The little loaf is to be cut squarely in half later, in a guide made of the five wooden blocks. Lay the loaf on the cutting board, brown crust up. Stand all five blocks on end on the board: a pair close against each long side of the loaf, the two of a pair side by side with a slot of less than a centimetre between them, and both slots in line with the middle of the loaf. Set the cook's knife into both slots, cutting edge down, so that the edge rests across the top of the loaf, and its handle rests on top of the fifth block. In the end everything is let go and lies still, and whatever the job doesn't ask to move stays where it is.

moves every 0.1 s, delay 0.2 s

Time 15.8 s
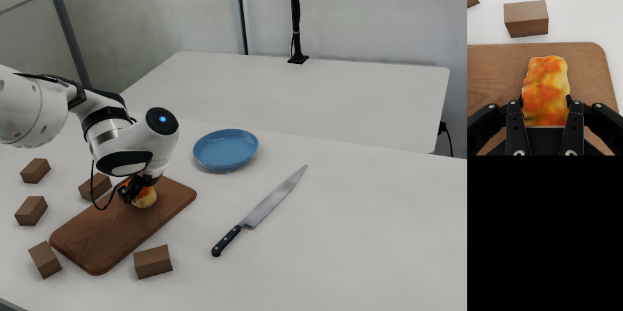C535 R406683474457582538565499576051e385565362

R501499502
R501499502
R501499502
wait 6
R500500499499500500525
R500500499499500500525
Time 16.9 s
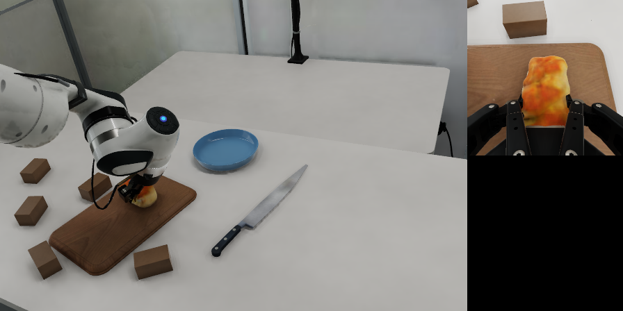C535 R407683474457582538565499576051e385566363

R500500499499500500524
R500500499499500500511
hold
hold
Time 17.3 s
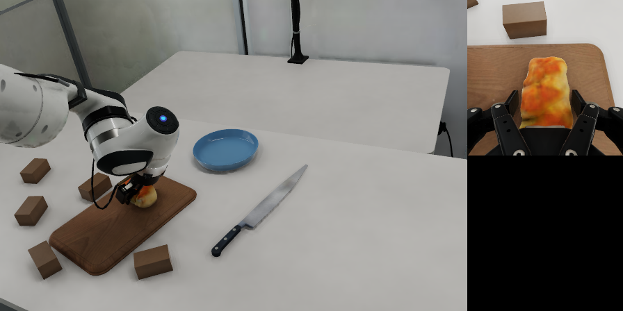C535 R406683475457582538565499576076e385565363

R502492497
R503485496
R505469492
R507454487
R503442477497501499500
R499436468495502497500
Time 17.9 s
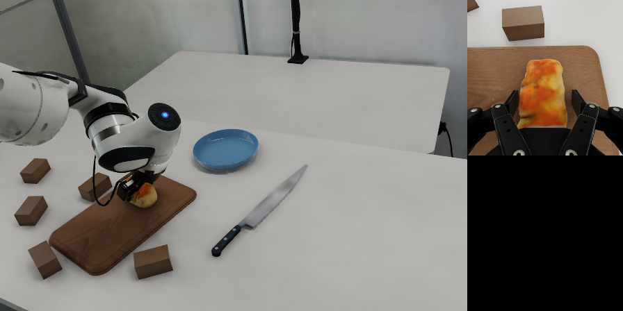C535 R408678475457582538565499576076e383564360

R484447455492504495500
R471461444490505492500
R456480432488506490500
R445492424487507489500
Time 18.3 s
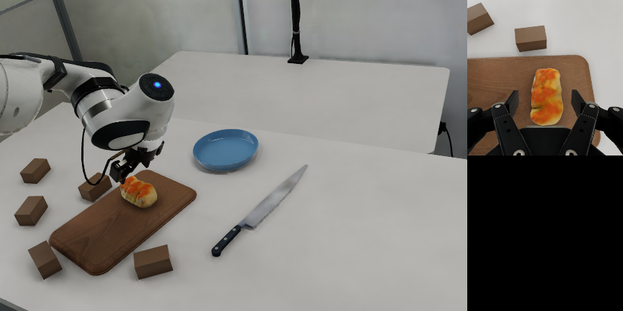C535 R407661469459584536566500575076e375560351

R440499419487508488500
R440501417487508487500
R444503417488509486500
R447504417489509485500
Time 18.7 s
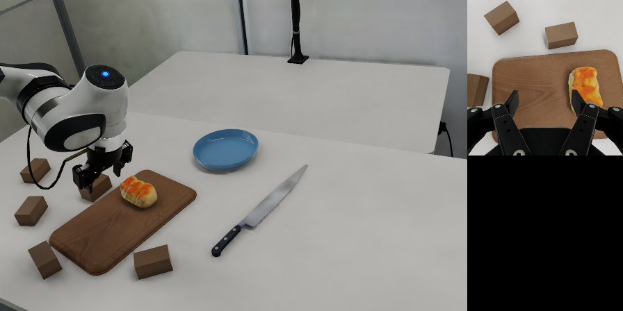C535 R390659452467590527570504572076e359557335

R449508419489510485500
R452511420490510484500
R465519433492509485500
R478525447494508487500
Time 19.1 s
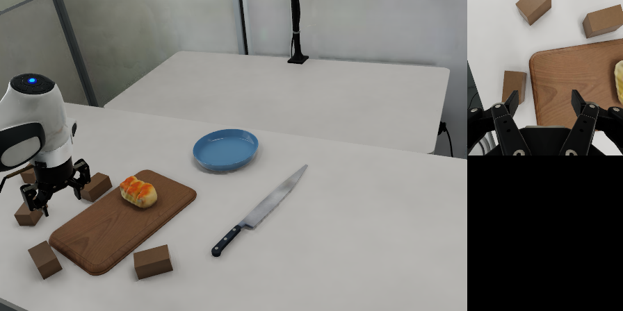C535 R371659434477596518574505567076e343560317

R493533462496506490500
R501539475497505493500
R505538486499504495500
R505536492500504496500
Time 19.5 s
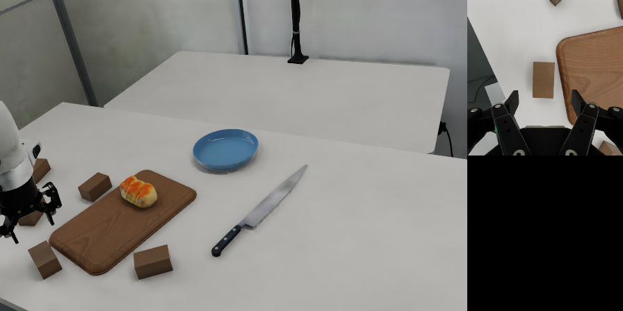C535 R363666422486598513577502564076e335565306

R503528496501503498500
R503522497501503498500
R503514498501503498500
R503510498
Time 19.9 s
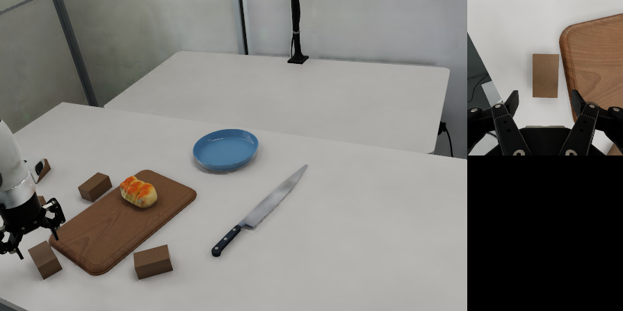C535 R364674420488598513578501563076e336565307

R502507498
R502506498
R502506497
R503506497
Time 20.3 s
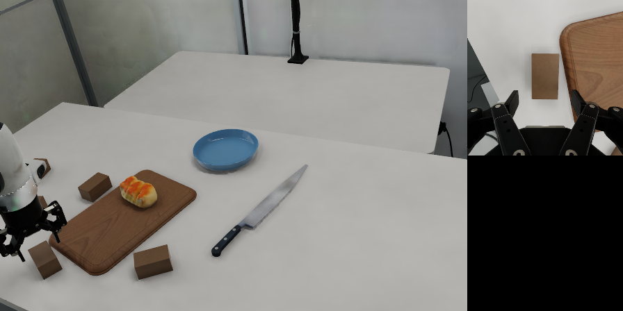C535 R364675421488598513578501563076e336564308

R503505497
R503503497
R503501498
R503499499
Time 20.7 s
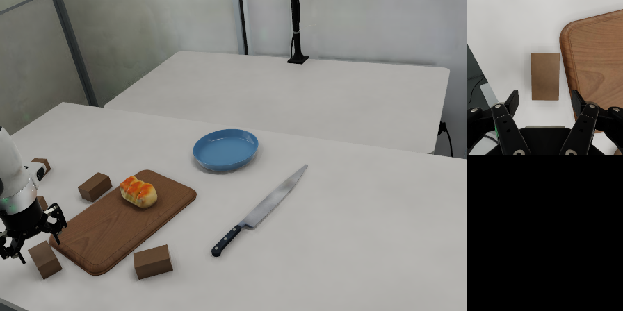C535 R364677420489598513579500562076e336565308

R503498499
R502498500
R502498500
R501499499
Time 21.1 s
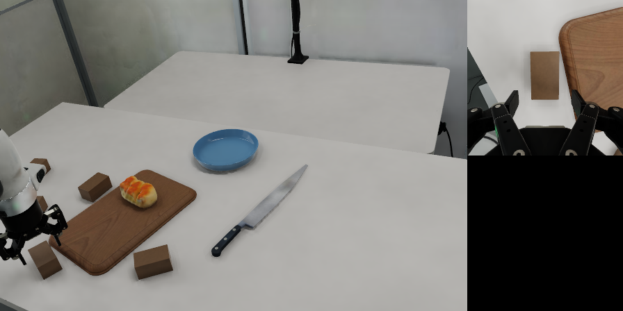C535 R364677420490598514579499561076e335565307

hold
hold
hold
hold
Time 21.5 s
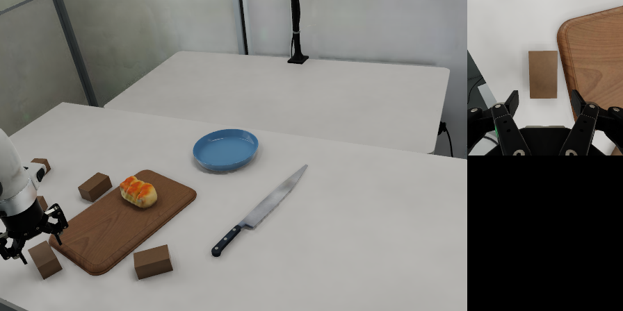C535 R365677420490598514579499561076e335565307

R499505499
R498510499
R498516499
R499522500500499501500
R500525502
R499527503
R498524504500497501500
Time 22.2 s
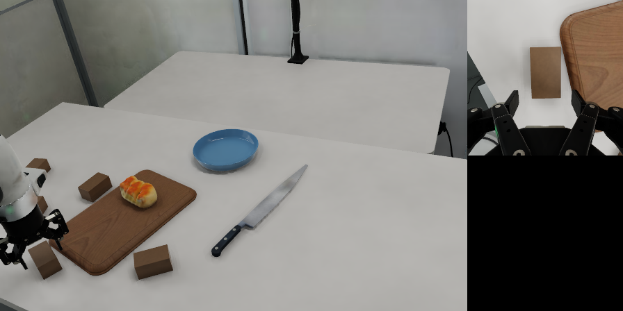C535 R365681418491599514580499560076e335564308

R497521504500497501500
R496516504500496501500
R496512505500496501500
R496508505501497501500
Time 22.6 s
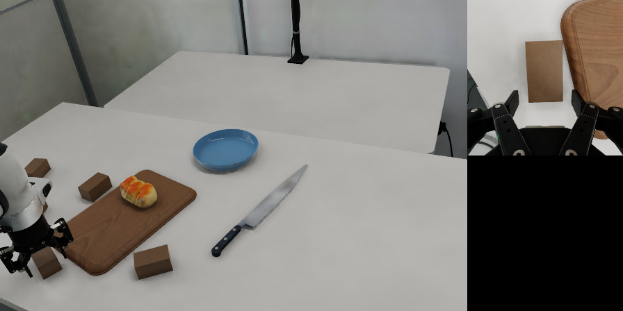C535 R365686418491599513580500559076e338563312

R496506505501497501500e504497510
R496505505501497501500e503497508
R497504504501497501500
R499503504501497500500
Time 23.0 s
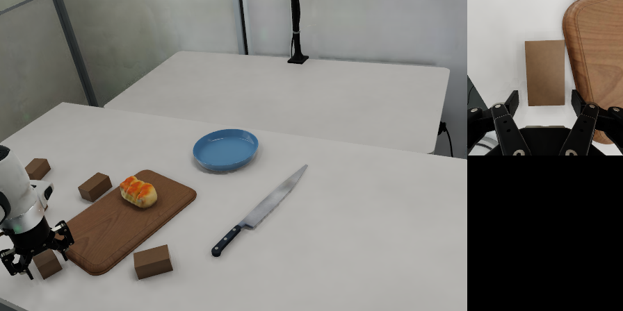C535 R364687418490599513580500560076e338562314

R500503504
R500502503
R499502502
hold
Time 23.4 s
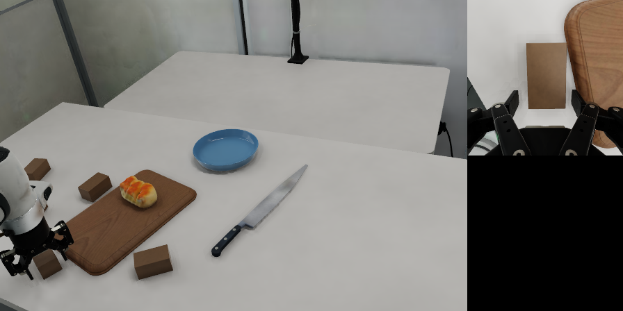C535 R364688419490599514579499561076e339562315

hold
R500498502
R500498502
R500498501
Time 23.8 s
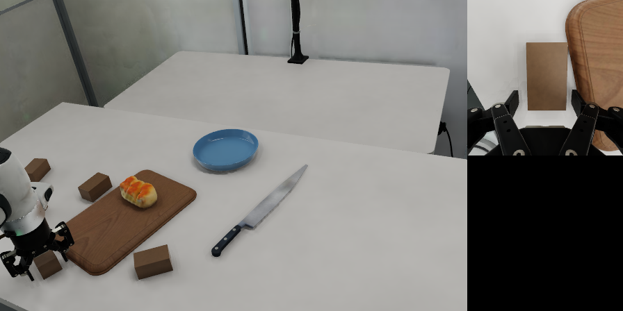C535 R364689419490599514579500562076e339561316

hold
hold
hold
R500500499500500501460
R499500499500500501460
